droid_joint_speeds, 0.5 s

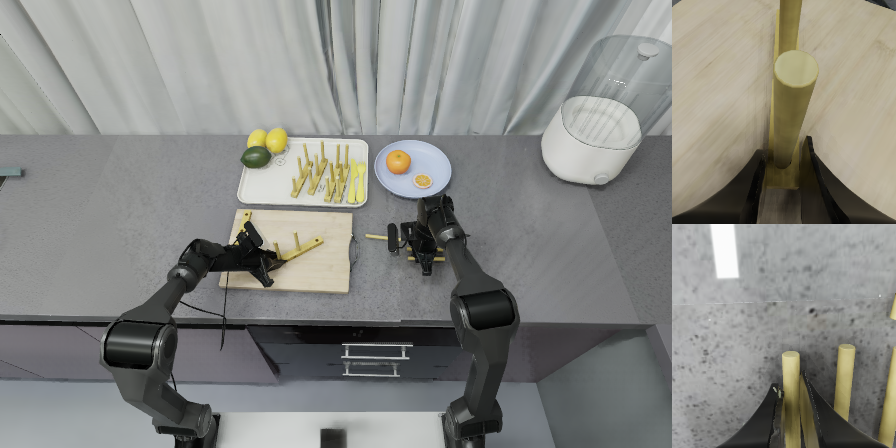R joints 9 109 -89 2 73 -79, 376 -226 19, 3 0 -100, 100 -3 3, 8. L joints -5 94 -56 -62 44 95, 363 132 34, 37 -60 -71, -85 -52 -1, 18. Camera -137 -38 942, 56 2 -83, 0 -100 -3

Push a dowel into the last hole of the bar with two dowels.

[0.34, -0.53, 0.47, -0.43, -1.02, 1.21, 1.00, 0.00, 0.00, 0.00, 0.00, 0.00, 0.00, 1.00]
